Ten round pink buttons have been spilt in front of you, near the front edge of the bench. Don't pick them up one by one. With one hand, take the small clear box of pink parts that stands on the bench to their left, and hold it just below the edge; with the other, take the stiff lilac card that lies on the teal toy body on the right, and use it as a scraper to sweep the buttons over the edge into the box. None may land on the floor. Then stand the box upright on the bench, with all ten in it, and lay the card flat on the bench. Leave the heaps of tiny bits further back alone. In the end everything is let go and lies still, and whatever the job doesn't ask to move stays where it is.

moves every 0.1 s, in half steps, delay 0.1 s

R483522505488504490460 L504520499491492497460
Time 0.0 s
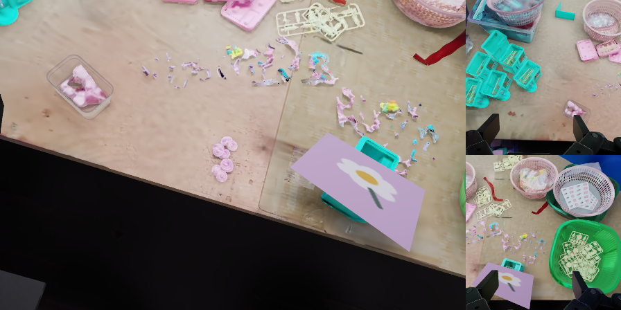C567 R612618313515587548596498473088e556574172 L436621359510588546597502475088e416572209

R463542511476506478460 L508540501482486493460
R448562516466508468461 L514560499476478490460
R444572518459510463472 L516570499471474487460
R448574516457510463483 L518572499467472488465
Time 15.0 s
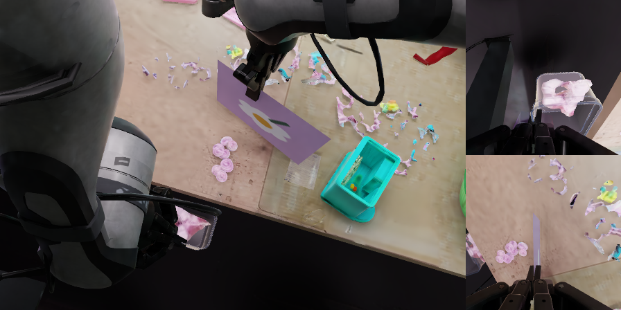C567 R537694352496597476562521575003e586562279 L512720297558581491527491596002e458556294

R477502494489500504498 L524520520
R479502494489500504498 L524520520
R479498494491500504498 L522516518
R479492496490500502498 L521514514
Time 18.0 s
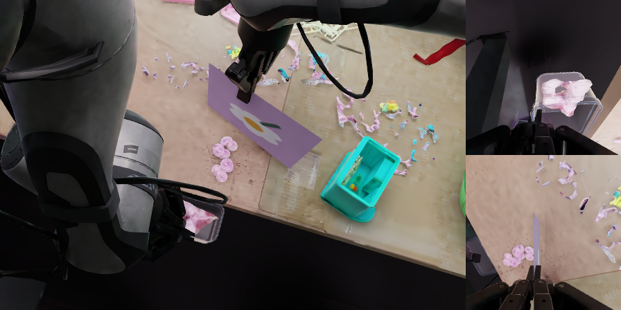C567 R534695352494595470561527574003e586565283 L515723300560579491527491596002e460559299

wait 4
R503500506503502504498
R504500509505502507498
R504506509505502507498
R503512508505500505498
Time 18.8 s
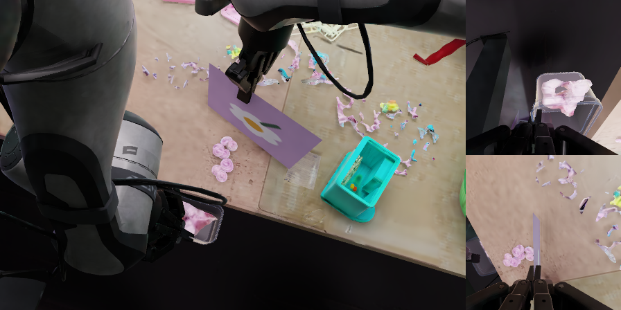C567 R534695352493595470562528574003e586565283 L515723300560580490527491596002e460559299

R501512506
R499516506
R499520506
R499518508
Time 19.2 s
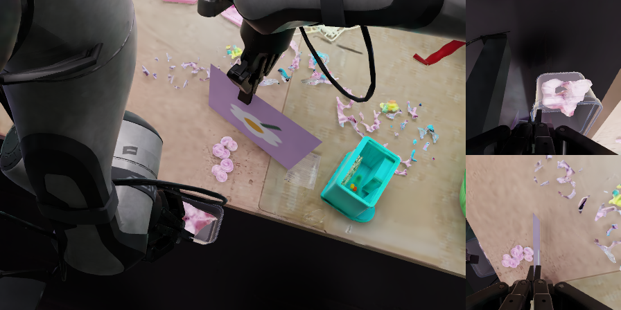C567 R534696351492595470562528573003e586565283 L515723300560580490527491596002e460559299

R500522510
R502524512
R504522511
R506524511
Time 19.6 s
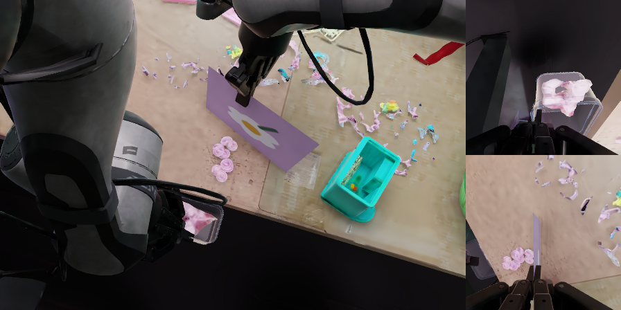C567 R533698351491595470562529573003e587566284 L515723300560580490527492596002e460559299

R506526513
R506532513
R506538513
R500500500500500500498
R500500500
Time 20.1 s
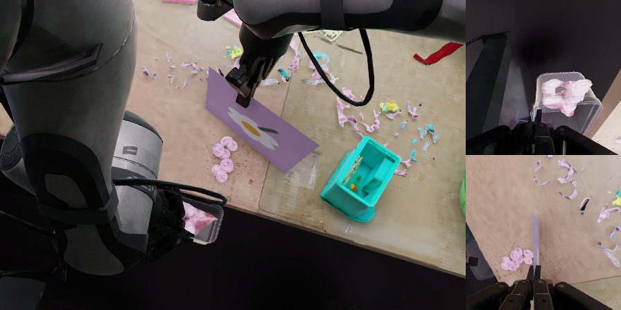C567 R534698351491595470562529573003e587566284 L515723300560580490527492596002e460559299

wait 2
R498502498
R497504496
R487504486
R479504475
R471504465
R466504459
R468504457
